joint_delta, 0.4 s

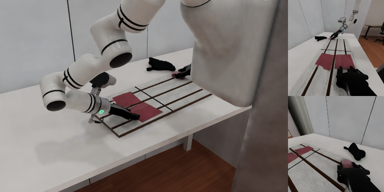R joints 49 100 -65 48 -49 -68 19, 429 -241 30, 72 44 -53, 52 -85 0, 48. L joints -42 -118 153 -27 13 93 -36, 290 124 30, 11 -81 -57, -99 -14 0, 40. Camera -374 581 576, 68 -53 -51, -60 -80 1

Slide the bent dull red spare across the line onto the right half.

R500500500500500500500493 L475460482464506497503498
